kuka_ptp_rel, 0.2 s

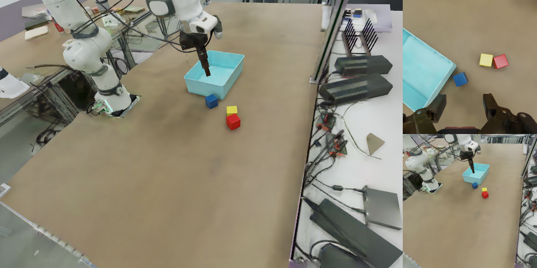R joints 7 -5 2 -129 11 129 -29, 528 112 256, 9 16 -98, 53 -84 -9, 64. Camera 886 -596 734, -35 56 -75, 90 41 -11

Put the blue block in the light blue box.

PTP_REL {A1 2.52, A2 3.70, A3 -0.28, A4 -6.11, A5 9.68, A6 12.03, A7 -16.04}
